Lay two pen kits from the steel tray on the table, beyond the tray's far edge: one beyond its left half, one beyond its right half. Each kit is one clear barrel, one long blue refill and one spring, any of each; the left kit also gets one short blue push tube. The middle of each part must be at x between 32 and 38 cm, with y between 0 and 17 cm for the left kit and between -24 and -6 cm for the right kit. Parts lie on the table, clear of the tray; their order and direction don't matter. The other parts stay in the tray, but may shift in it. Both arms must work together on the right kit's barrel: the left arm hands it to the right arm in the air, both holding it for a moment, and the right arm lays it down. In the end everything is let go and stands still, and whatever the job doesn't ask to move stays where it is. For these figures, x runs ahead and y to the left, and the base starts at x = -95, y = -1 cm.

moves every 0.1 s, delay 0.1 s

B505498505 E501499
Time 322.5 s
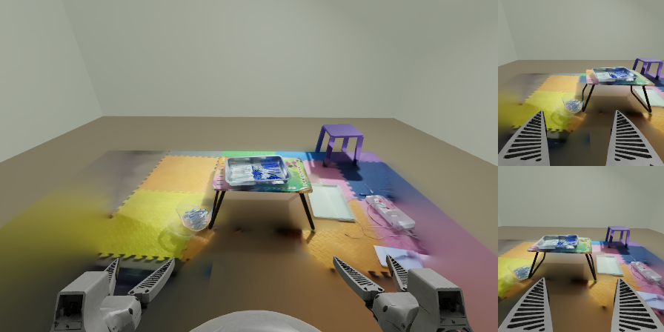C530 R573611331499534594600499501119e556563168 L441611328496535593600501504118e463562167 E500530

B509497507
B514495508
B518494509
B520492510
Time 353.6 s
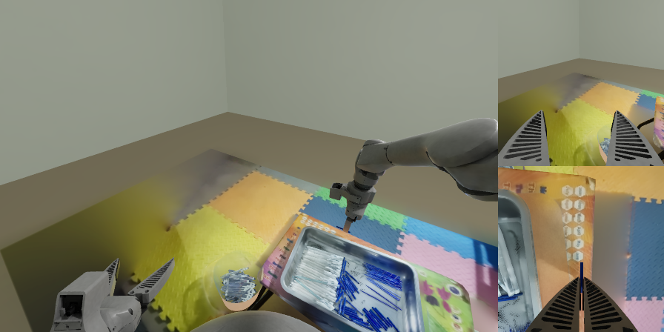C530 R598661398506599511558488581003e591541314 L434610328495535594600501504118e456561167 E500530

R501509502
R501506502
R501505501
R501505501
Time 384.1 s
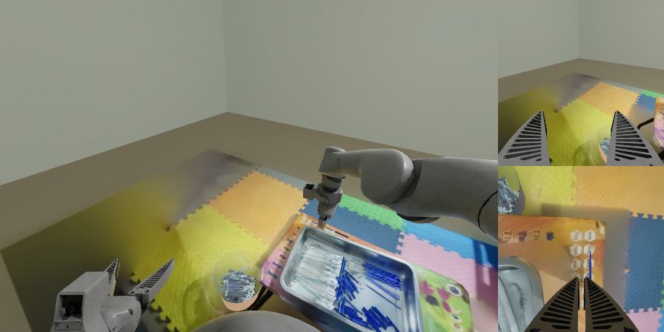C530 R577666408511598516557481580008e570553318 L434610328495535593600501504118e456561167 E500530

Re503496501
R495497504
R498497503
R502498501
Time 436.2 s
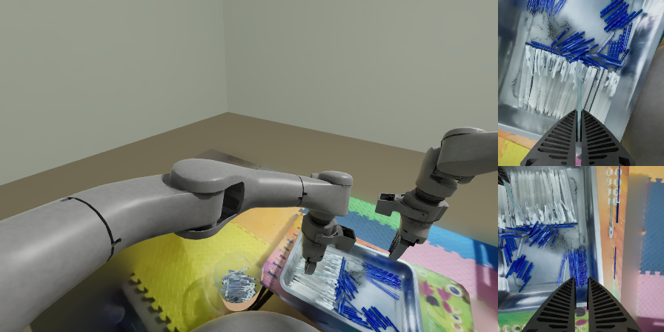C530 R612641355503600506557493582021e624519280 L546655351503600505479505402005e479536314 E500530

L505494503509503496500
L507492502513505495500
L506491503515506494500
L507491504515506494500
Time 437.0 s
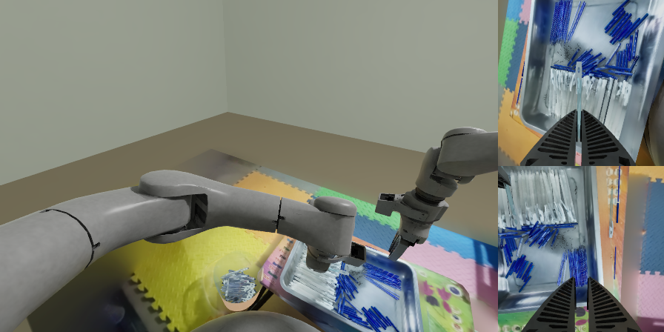C530 R612641355503600506557493582021e624519280 L553649353520591537470542414005e464543318 E500530

L510491505517506493500
L511491505516506493500
R492499500 L511494502515506494500
R484498500 L512496500515506494500
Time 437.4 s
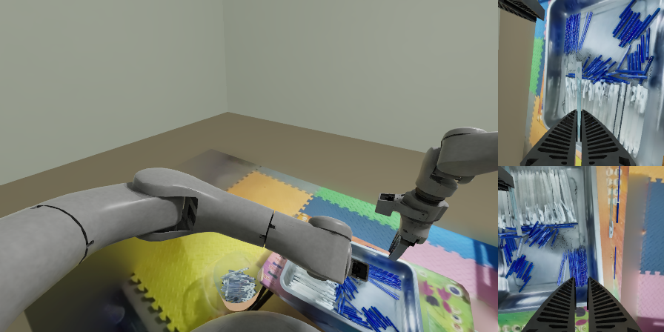C530 R612641355503600506557493582021e624519281 L558645355532578554469563429005e462544319 E500530

R472496499 L511497499513505494500
R466495498 L511496500511504494500
R465496497 L510496500510504495500
R466497496 L510496500510504496500e503506497
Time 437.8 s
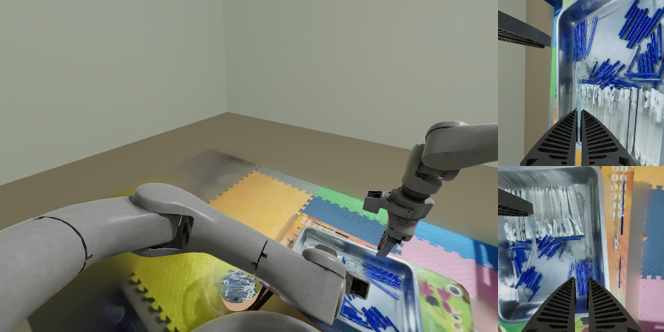C530 R601639356503600506557493582021e622518284 L561644355541565565470576443005e461551317 E500530

R465497496 L511495500510504495500e504504498
R464496496 L511495500509504495500
R479499496 L507497500505503497500
R482501494 L506497500504502498500
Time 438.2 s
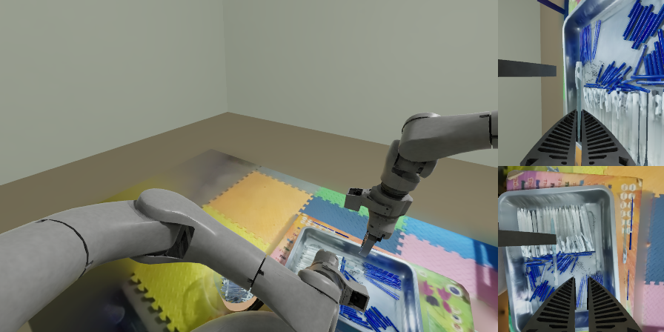C530 R587636355503600506557493582021e619518290 L564643355547555570471584454005e462553316 E500530

R479501494499501500500e491493511 L505495502504501498500
R478501493e490491512 L504497500503501498500
R483499498 L504497500503501498500e505494501
R485498500 L504497500502501498500e506491501
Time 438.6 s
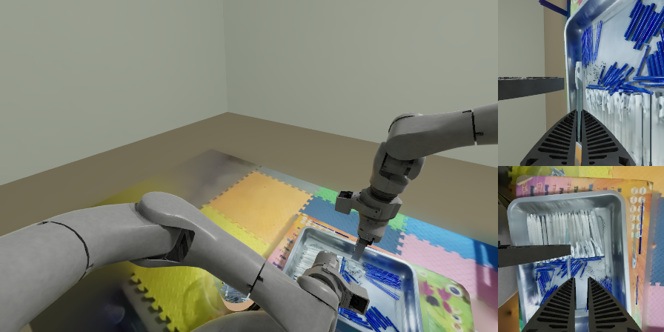C530 R580637352503600505558494581021e616516293 L565643355548551571472586457005e463554316 E500530

R488500498 L504495501
R492502495 L503496501
R493502495e495491504
R494502495e495490503
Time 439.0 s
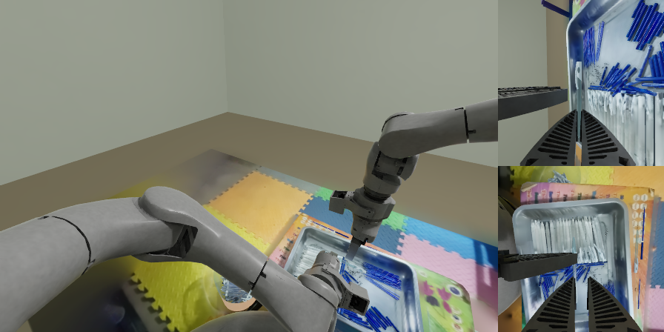C530 R576637351503600505558494581021e615516295 L566642356549550571472587458005e464552316 E500530

R493498501 Le506490501
R494499499 Le508488501
R494501497 L502496502
R494501498
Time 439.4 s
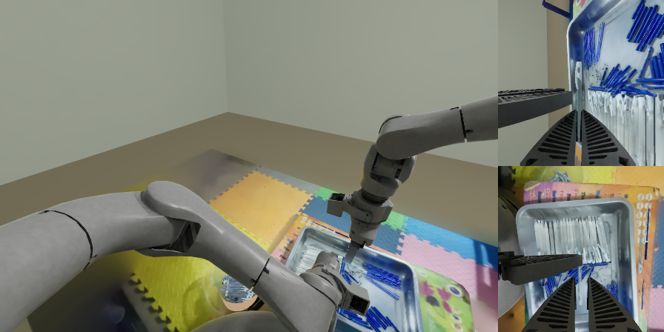C530 R574638350503600505557494582021e614513296 L566642356550549571473587459005e466550316 E500530

R496500499e497494502
R497500499e497494502
R498498502
R498499502
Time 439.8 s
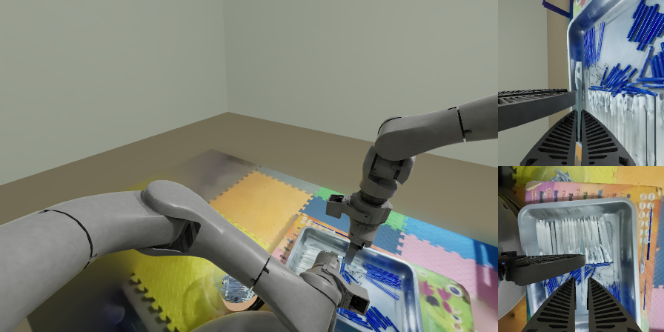C530 R574638349503600505557494582021e613512296 L566642356550549571473587459005e466550316 E500530

R498499501
hold
hold
hold
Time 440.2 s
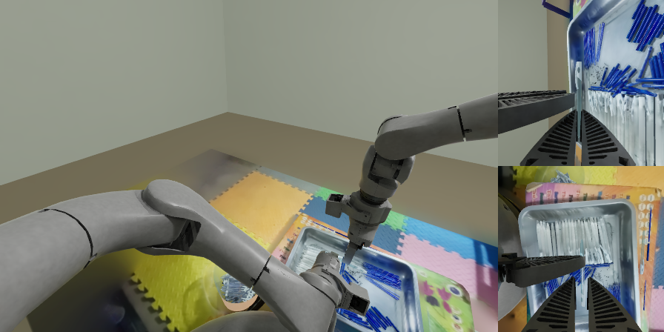C530 R573638350503600505557494582021e613512296 L566642355550549571473587459005e466549316 E500530

hold
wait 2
R501506500
R501511501
R501513500
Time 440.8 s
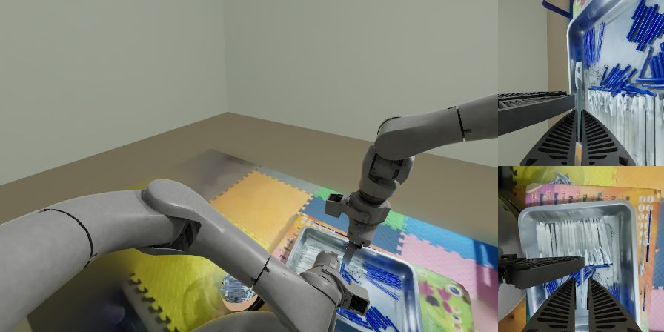C530 R573638350503600505558494582021e613512296 L566642356550549571473587459005e466549316 E500530

R502508500
R502507500
R502507501
R503508501
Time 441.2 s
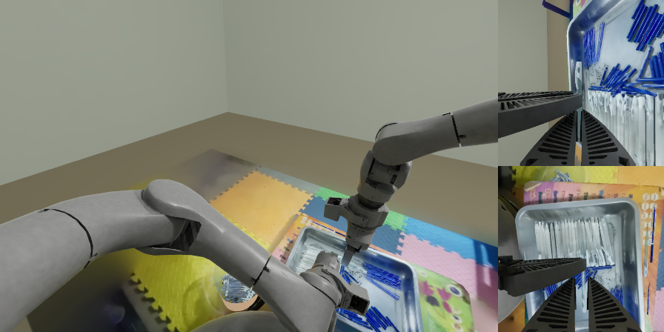C530 R573641350503600505558494581021e613514297 L566642356550549571473587459005e466549316 E500530

R503507501
R503507501
R503507501
R503505501
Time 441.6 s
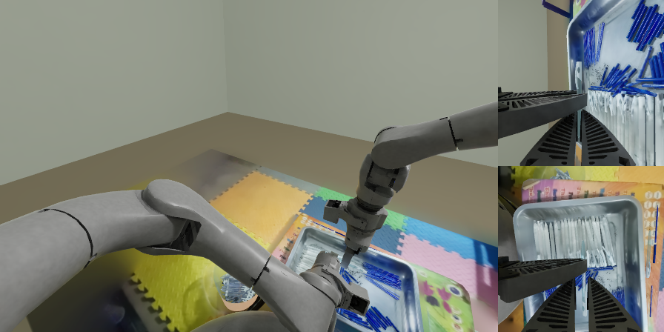C530 R573644350502600505558495581021e613515297 L566642356550549571473587459005e466549316 E500530

R503503501
R503502502500499500495
R503502502500499500495
R500501499499500500495
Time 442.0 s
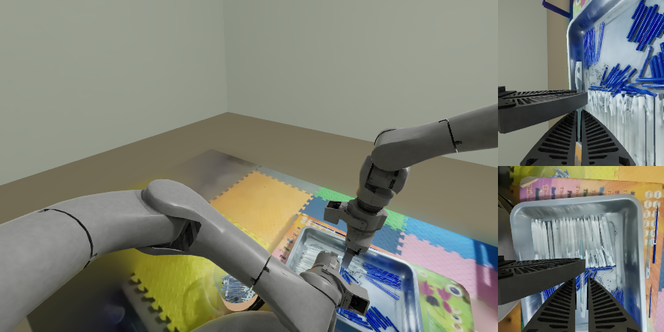C530 R573644350503600505557494582017e613515298 L566642356550549571473587459005e466549316 E500530

R500500499500500500495
R500500499500500500495
R499500499500500500495
R500500500500500500495
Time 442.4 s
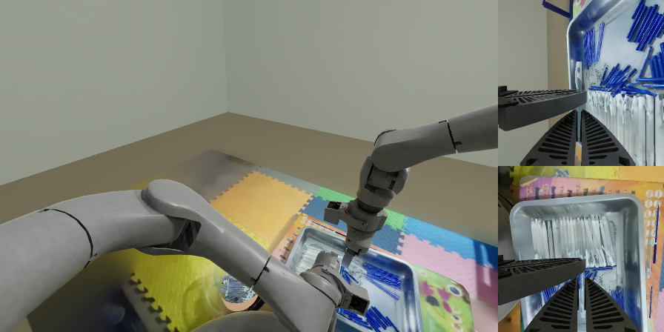C530 R574645350503600505557494582009e613516298 L566642356550549571473587459005e466549316 E500530

R499499500499500500495
R499499499499500500495
R499500500500500500495
R499500499500500500495
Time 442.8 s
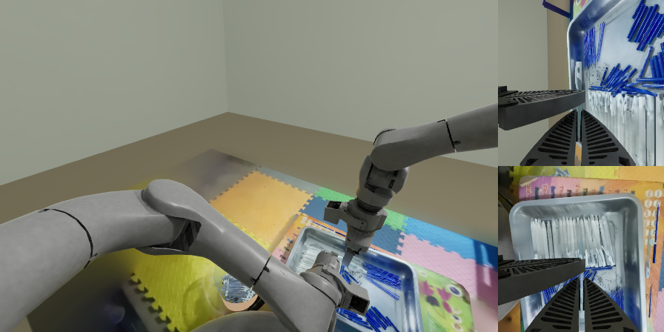C530 R574645350503600505557494582006e613515298 L566642356550549571473587459005e466549316 E500530

R499500499500500500508
hold
hold
hold
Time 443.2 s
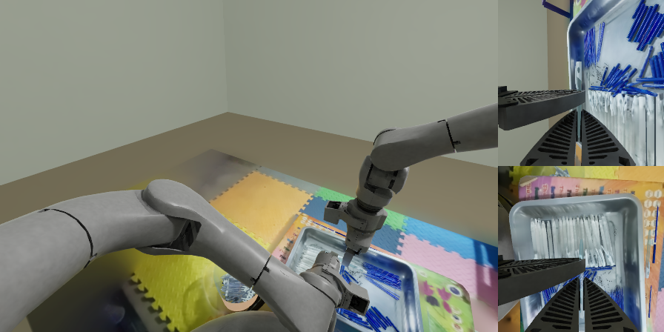C530 R574645350503600505557494582006e613515298 L566642356550549571473587459005e466549316 E500530

L500500500500500500519
L500500500500500500519
L500500500500500500512
hold
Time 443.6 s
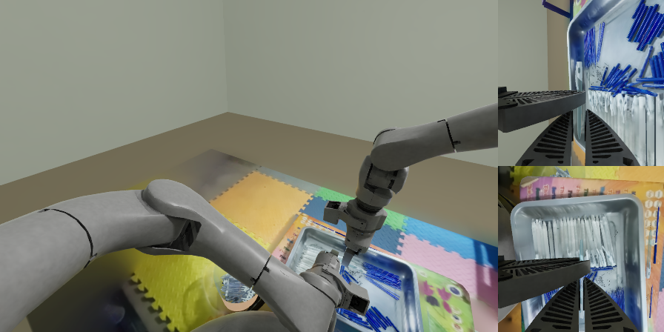C530 R573644350503600505557494582006e613515298 L566642356550549571473587459022e466549316 E500530

hold
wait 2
L496496493
L491491487
L479489490500503501500
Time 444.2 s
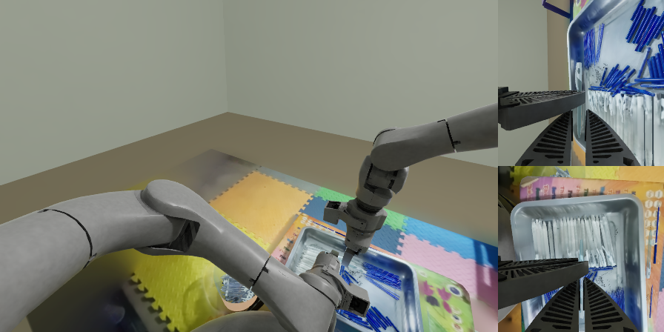C530 R573645350503600505557494582006e613515298 L565641354550549571473587459023e464549317 E500530

L468489497499505502500
L464487503498506502500
R506501502 L465487508498506502500e470452512
R512502503 L466487513499507502500
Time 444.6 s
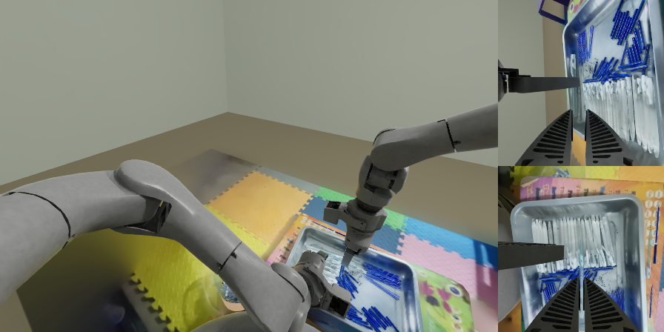C530 R573645350503600505557494582006e613515298 L554638351553553566467585459023e454540321 E500530

R515501504 L466486516498507502500
R508499505 L481486513500504500500
R517500508500500501500 L489487510501502499500
R530501510 L490493504500503500500
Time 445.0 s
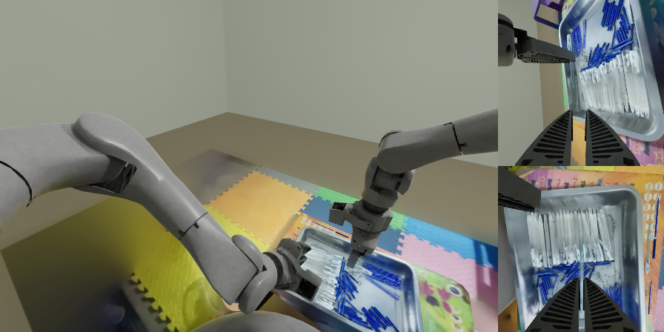C530 R578646350503600504557495582006e614516296 L542636355556556561462583459023e445524322 E500530

R536501512 L488494505499504501500
R520499510 L494493505
R521499509500500501500 L499494503
R530501510 L502497500
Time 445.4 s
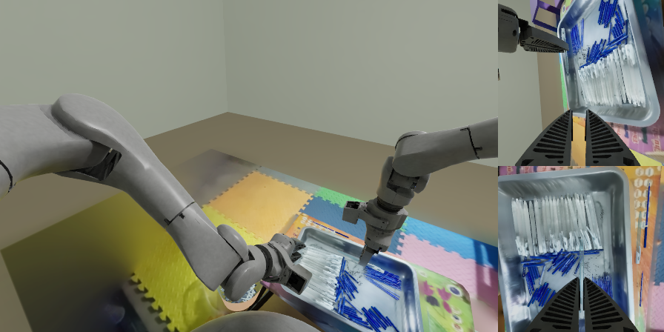C530 R589647352502600503557496582006e617516293 L538634357558557558460582459023e442519322 E500530

R537501512500501501500 L502498499
R523500509 L502498499
R524500509 L502498499
R530501510
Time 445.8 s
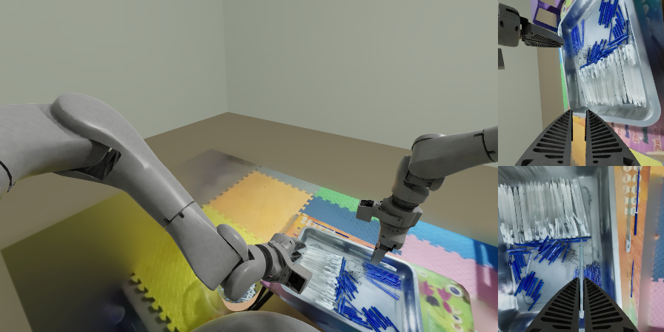C530 R601648355501600502558498582006e619517290 L539634356558557558460582459023e442518322 E500530

R537501511500500501500
R525500508
R525502507
R531503508e504513496
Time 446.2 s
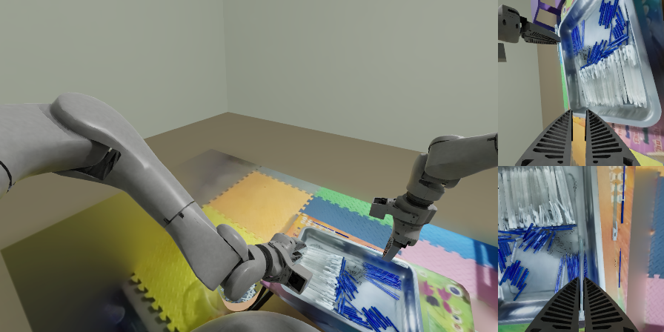C530 R612648358500600501558499582006e620518289 L539634356558557558460582460023e442518322 E500530

R538504508e504516496
R525504503
R525503504
R530502508
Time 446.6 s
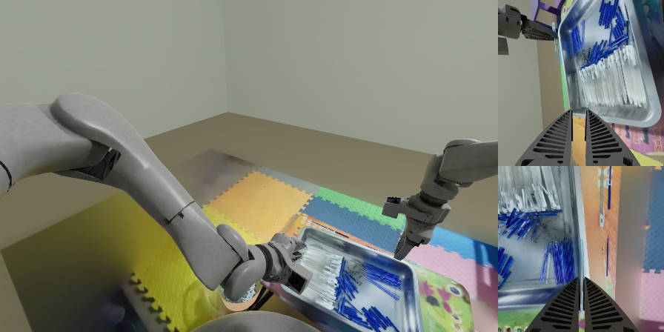C530 R624650360500600501558499582006e621523288 L539634356558557558460582460023e442518322 E500530

R537504508499499500500
R525503506
R521512505
R519519505
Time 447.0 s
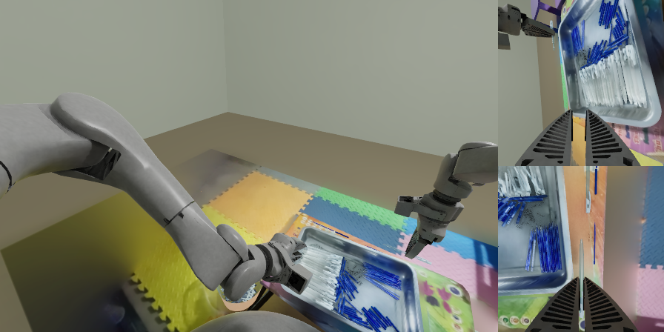C530 R635651363500600501558499582006e620527290 L539634356558557558460582460023e442518322 E500530

R519522502
R509521500
R501519500
R498516500
